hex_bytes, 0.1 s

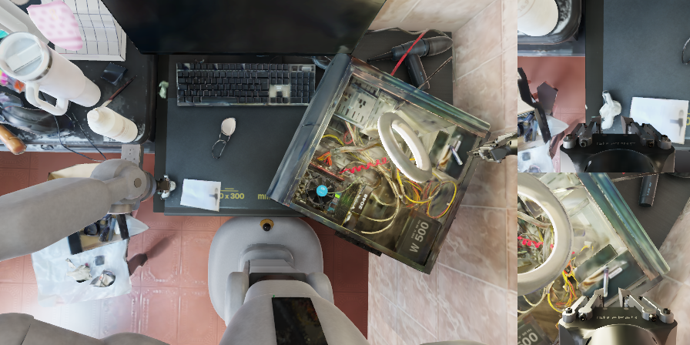R 543 725 94, 0 100 2, 88 -1 48, 22. L -260 895 10, 1 100 0, 100 -1 -1, 31. Camera 971, 2 100 5, 100 -2 0

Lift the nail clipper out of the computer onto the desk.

802803804800800800C88800800800800800800AF4
